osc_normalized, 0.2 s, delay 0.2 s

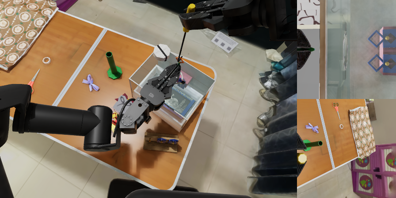R 496 7 476, 39 69 -61, 87 -50 0, 16. L 497 4 243, 87 -50 0, 50 87 0, 6. Camera 145 46 813, 37 6 -93, 15 -99 0

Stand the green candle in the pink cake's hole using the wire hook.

[0.000, -0.002, 0.003, 0.000, 0.000, 0.000, 1.00, 0.000, 0.000, 0.000, 0.000, 0.000, 0.000, 0.47]
